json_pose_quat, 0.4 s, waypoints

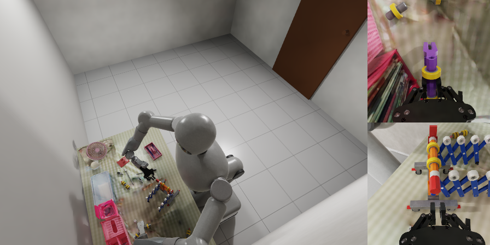R 276 -189 133, -40 78 -47, 89 46 -1, 8. L 455 218 110, 0 -8 -100, -100 2 0, 15. Camera 327 463 1615, -26 -56 -79, -90 43 0
{"right": {"position": [0.276, -0.189, 0.133], "rotation": [0.439, -0.449, -0.731, -0.266], "gripper": 0.008}, "left": {"position": [0.455, 0.218, 0.110], "rotation": [0.030, 0.698, -0.715, 0.029], "gripper": 0.015}}

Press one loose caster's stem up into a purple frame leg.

{"right": {"position": [0.301, -0.212, 0.115], "rotation": [0.358, -0.502, -0.754, -0.224], "gripper": 0.038}, "left": {"position": [0.446, 0.183, 0.135], "rotation": [0.074, 0.693, -0.715, 0.058], "gripper": 0.000}}
